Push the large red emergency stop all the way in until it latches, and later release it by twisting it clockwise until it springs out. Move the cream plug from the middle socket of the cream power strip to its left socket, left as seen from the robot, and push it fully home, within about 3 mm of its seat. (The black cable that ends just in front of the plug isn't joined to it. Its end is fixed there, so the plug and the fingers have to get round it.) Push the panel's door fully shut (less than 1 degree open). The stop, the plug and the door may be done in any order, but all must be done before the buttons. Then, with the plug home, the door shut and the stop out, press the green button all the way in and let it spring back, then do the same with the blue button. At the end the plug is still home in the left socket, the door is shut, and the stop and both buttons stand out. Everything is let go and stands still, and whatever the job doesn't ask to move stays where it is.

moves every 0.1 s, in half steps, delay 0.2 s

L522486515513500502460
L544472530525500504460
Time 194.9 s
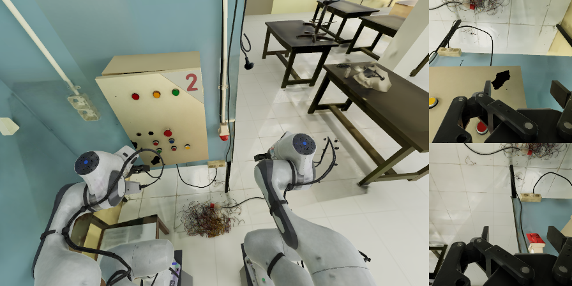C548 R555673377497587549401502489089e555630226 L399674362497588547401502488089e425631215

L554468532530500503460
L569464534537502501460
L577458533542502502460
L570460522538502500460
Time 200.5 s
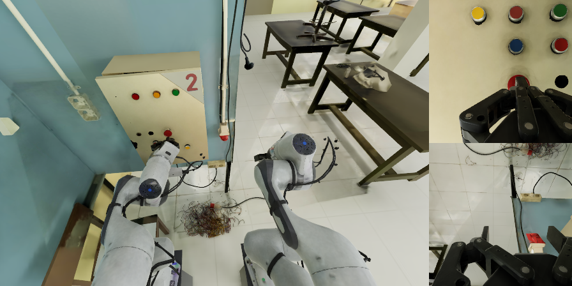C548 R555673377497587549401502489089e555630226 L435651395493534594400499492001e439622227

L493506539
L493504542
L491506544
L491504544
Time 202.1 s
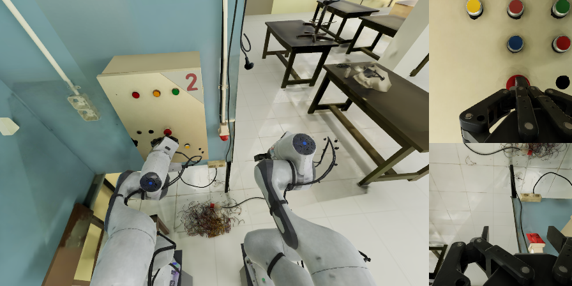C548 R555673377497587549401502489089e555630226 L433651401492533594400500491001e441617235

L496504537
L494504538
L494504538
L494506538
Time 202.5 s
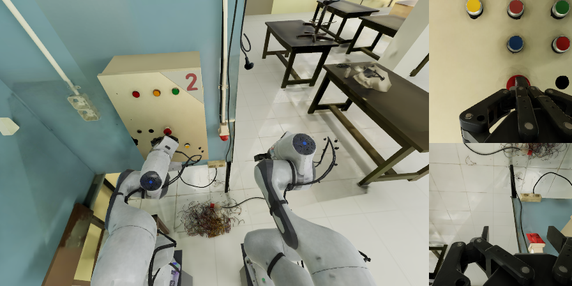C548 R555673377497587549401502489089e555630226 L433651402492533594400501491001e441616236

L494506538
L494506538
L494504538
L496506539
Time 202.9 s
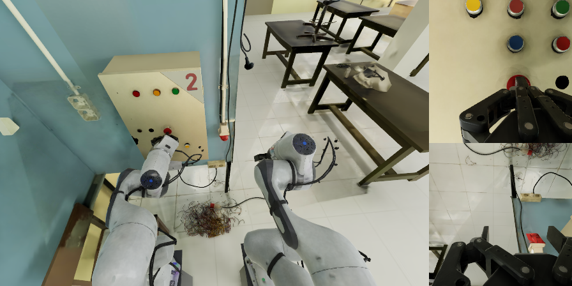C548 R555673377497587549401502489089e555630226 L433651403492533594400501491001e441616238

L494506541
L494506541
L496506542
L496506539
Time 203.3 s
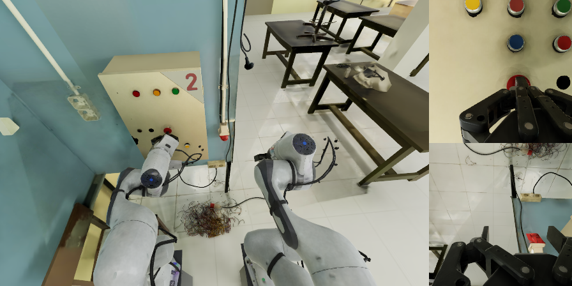C548 R555673377497587549401502489089e555630226 L432651404492533594400501491001e441615239

L500500500500500500500
hold
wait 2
R494524517500500500460 L500500497
R488550531500500500460 L500500492497502500500
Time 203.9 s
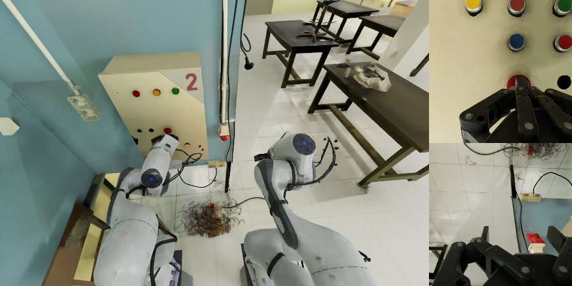C548 R555673377497587549401502489089e555630226 L433651404492533594400501491001e442615239

R481572545499500501460 L500500489
R482562536499500501477 L500500489
R477564540499502501493 L496500484
R474562543 L492500480
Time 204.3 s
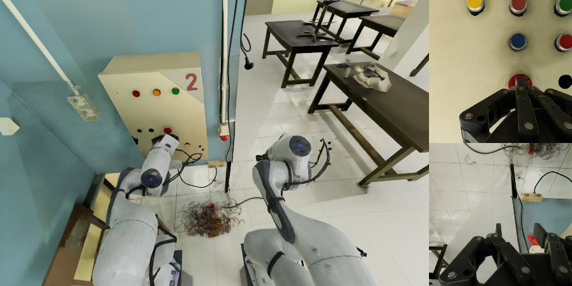C548 R554679380497587549401502489050e555627229 L433651404493533594400501492001e441615239

R471570548 L490500477
R476554536 L489502480
R476560539 L489506483
R474562543497502503500 L491508487496500504500
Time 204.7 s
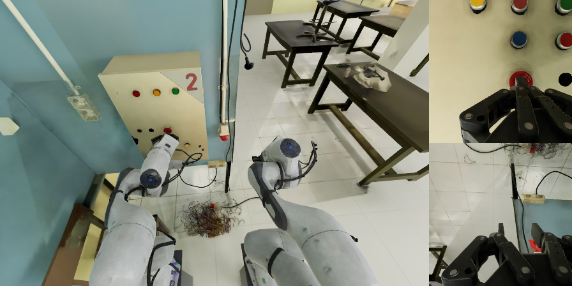C548 R552689386497587549401503489047e555620237 L434649403493533594400502492001e440616237

R471572548 L490510490496500504500
R475556537 L490510490496500504500
R474560540 L490508490496500504540
R473564544 L493506490497500503540
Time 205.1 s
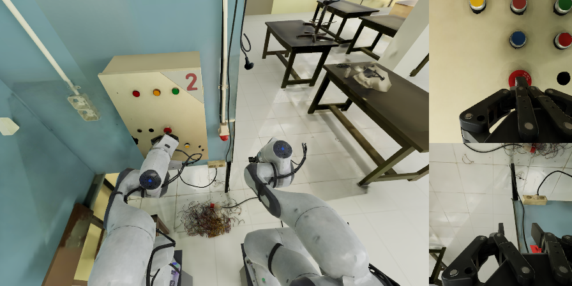C548 R550698392498587548401503489047e555614247 L433649402493533594400502492001e440616236

R471570551 L496504493497500503540
R474554540 L499502496500500503540
R473560541497504506500 L499500499500500503532
R471560548497504506500 L500500500500500500521
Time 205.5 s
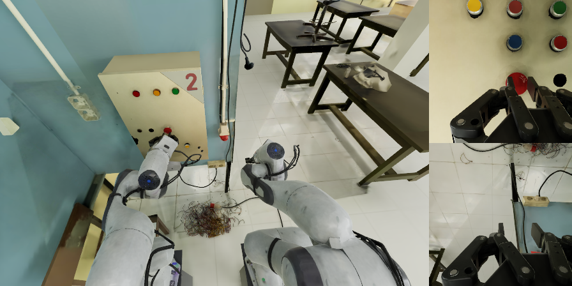C548 R547708397498588548401503489047e554608260 L432650401492534594400501492032e439617235

R468566557498504504500 L500500503500500500509
R464574561
R461580564
R459582565
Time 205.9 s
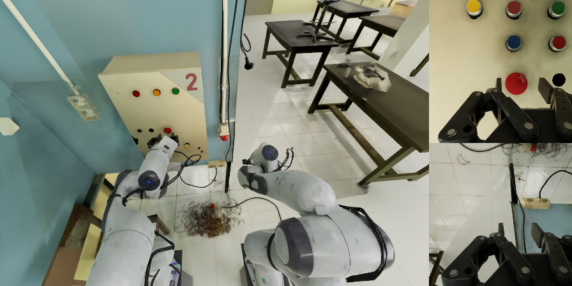C548 R544717402497588548401502490047e553604274 L432650401492534594400500492059e439617234

R458580566498504504500
R458580566498504504500
R461578564
R462576562
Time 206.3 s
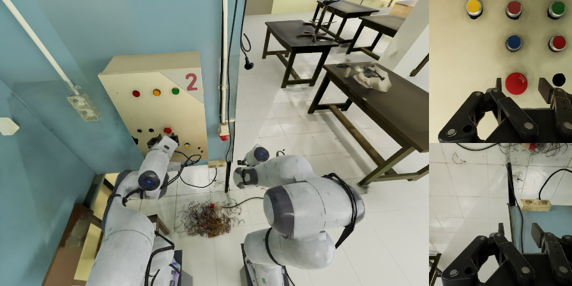C548 R538729409497588547400501490047e550604294 L432650401492534594400500492059e439617234

R462576559
R458574558504502499500
R447574557e432548606
R441578557506502500500
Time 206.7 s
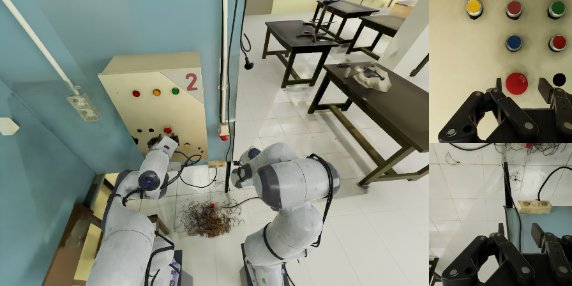C548 R533741416495588546400499491047e546607311 L433650401492534594400500492059e439617234

R447578557506504500500
R453576558506504500500
R448574556506504500500
R440572553506504500500
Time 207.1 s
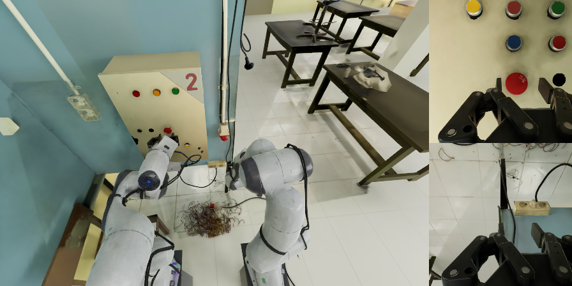C548 R525752422495588548400500490047e537614325 L432650401492534594400500492059e439617234

R434570553507504502500
R432570550507502502500
R432570550507502502500
R453550538504504502500
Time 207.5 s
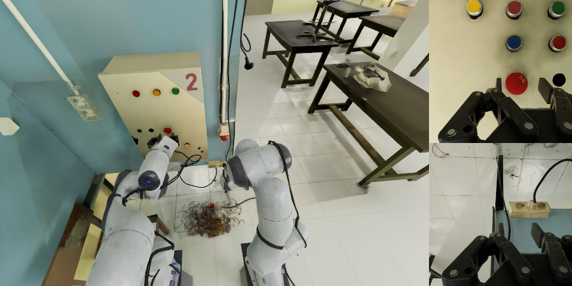C548 R517763428496587550400501490047e529623335 L432650401492534594400500492059e439617234

R453550538506504500500
R449550539506504500500
R439556543507504502500
R453544535507504502500
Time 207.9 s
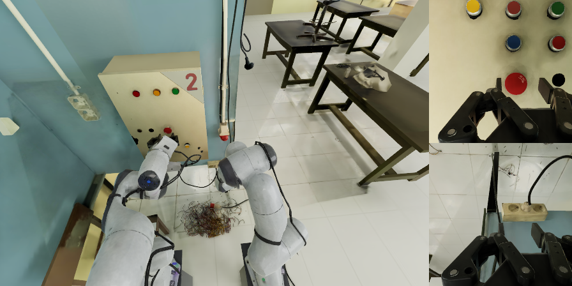C548 R509772432496586551400501490047e521632342 L432650401492534594400500492059e439617234

R452550536507504502500
R452556539507504502500
R443562545507504502500
R455546537506504500500
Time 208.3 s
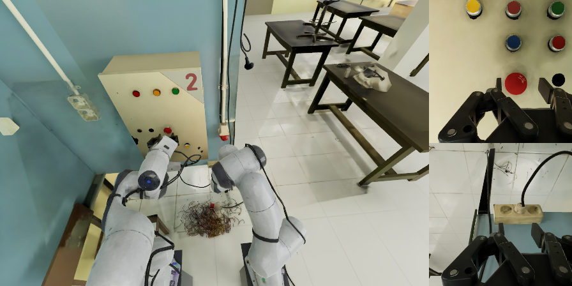C548 R502779436495585553400500490047e514640345 L432650401492534594400500492059e439617234

R459554541506502500500
R464558547
R468562551506504500500
R477550543504504502500
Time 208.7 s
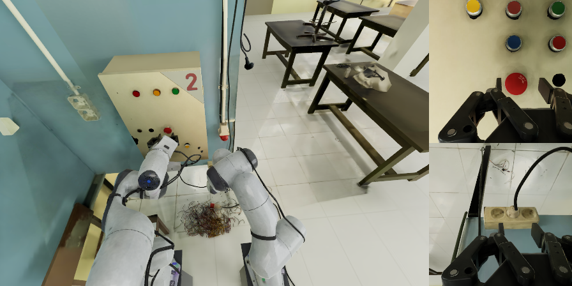C548 R495787440495584554401500490047e509649348 L432650401492534594400500492059e439617234

R483548540
R489542538
R493538537
R496534534
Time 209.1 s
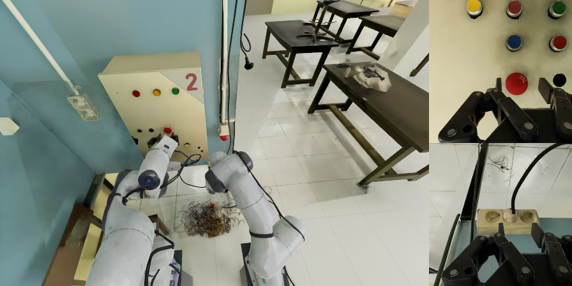C548 R491795445495583555401500490047e506658351 L432650401492535594400500492059e439617235

R499530531
R500526527
R502522526
R502520523
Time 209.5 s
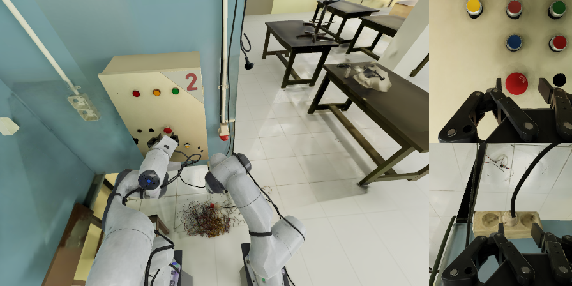C548 R490800448495583556401501490047e506664352 L432650401492534594400500492059e439617235

R501518521
R501518521
R499514517
R501510513
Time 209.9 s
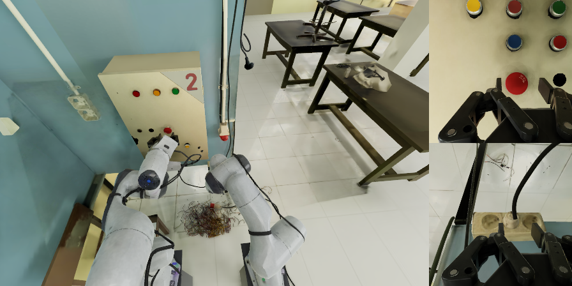C548 R490802450495583556401501490047e506667353 L432650401492534594400500492059e439617235

R501508510
R503504509
R503504509
R503502509
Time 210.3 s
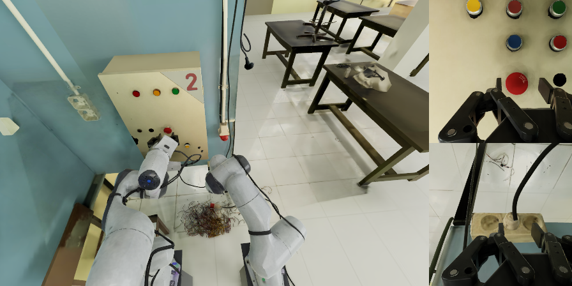C548 R490803451495583556401501490047e506669354 L432650401492534594400500492059e439617235

R503502506
R501502504
hold
hold
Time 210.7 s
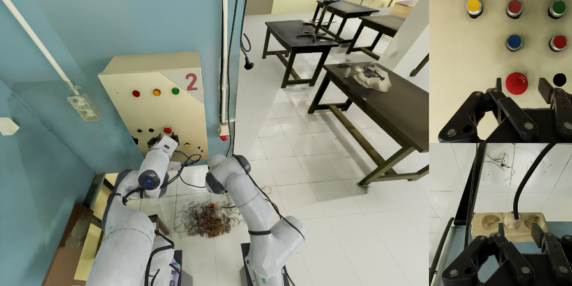C548 R490803452495583556400500491047e506669354 L432650401492534594400500492059e439617235

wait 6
R500516511
R496530520
R496534523
R496538525
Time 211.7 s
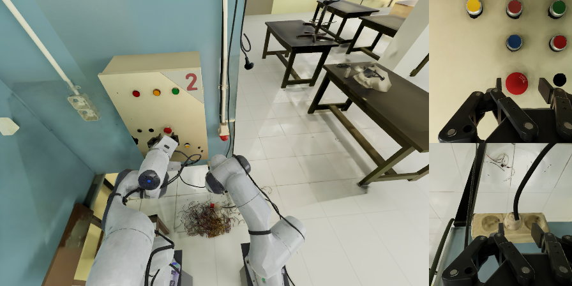C548 R490804452495583555400500492047e506670354 L432650401492534594400500492059e439617235

R498536524
R496530520
R496526520
R497522517
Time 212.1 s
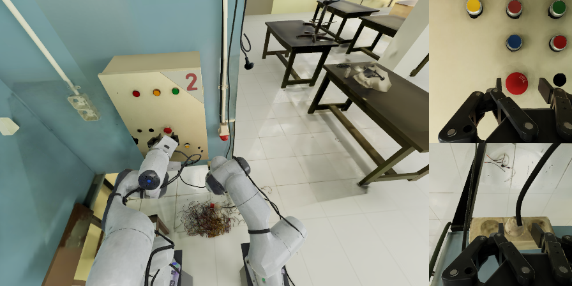C548 R490809455496583555400500492047e507675355 L432650401492534594400500492059e439617235

R495518515
R495514513
R495514513
R497512511
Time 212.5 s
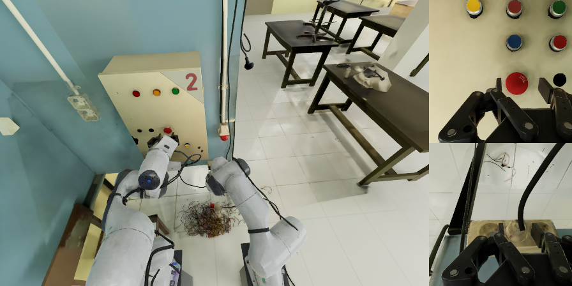C548 R490812457495583555400500492047e507679356 L432650401492534594400500492059e439617235

R498512510
R500510508
R498508507
R498506504
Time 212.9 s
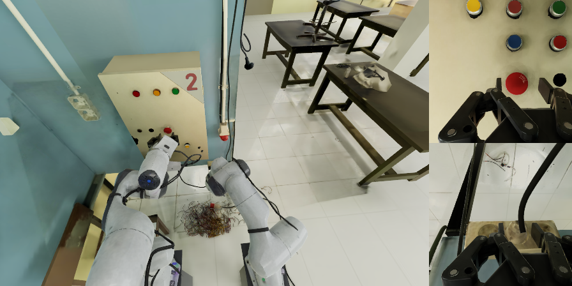C548 R490814458495583555400500492047e508681356 L432650401492534594400500492059e439617235

R498504504
hold
hold
hold
